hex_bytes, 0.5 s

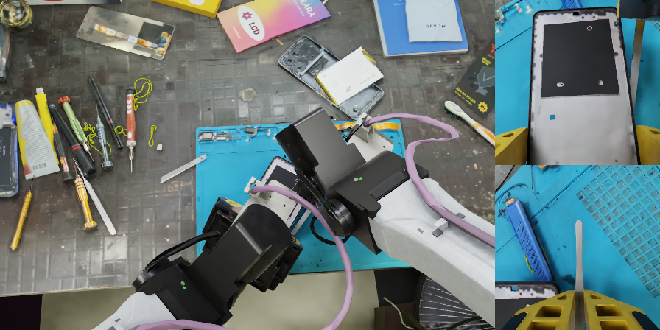R 115 641 190, 5 93 35, 82 16 -54, 6. L 20 649 135, 33 77 54, 85 1 -53, 73. Camera 699, 0 94 33, 100 0 0

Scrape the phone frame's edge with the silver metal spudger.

7FF7FB8067FC7F880CFFF7F07FC8068067F87FFA95
